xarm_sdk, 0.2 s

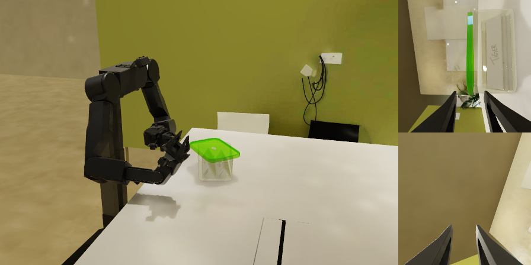R 446 -350 275, 45 -12 88, 88 -12 -47, 30. L 286 -23 107, 99 -14 6, 7 1 -100, 36. Camera 992 -1666 807, -32 88 -34, 94 34 0
right.set_servo_cartesian([445.7, -349.6, 274.6, -27.8, 2.9, -99.0])
right.set_gripper_position(257)
left.set_servo_cartesian([285.7, -23.3, 106.7, -86.3, 1.2, -98.2])
left.set_gripper_position(306)

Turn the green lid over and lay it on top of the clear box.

finish()
